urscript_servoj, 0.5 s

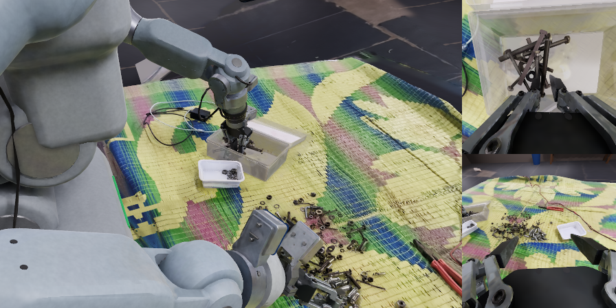R joints -121 49 42 115 33 -2 -7, 295 -318 234, 77 24 -59, 29 -96 -2, 101. L joints 43 -54 21 -76 -108 19 -63, 424 282 36, 15 17 -97, 53 -85 -6, 18. Camera -22 -692 809, 32 74 -59, 92 -40 0
servoj([-2.1190, 0.8521, 0.7357, 2.0073, 0.5679, -0.0412, -0.1306]) # right
rq_move(0) # right
servoj([0.7423, -0.9496, 0.3679, -1.3250, -1.8789, 0.3242, -1.1057]) # left
rq_move(210) # left

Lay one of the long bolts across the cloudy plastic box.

servoj([0.7423, -0.9482, 0.3718, -1.3290, -1.8703, 0.3250, -1.1071]) # left
rq_move(255) # left
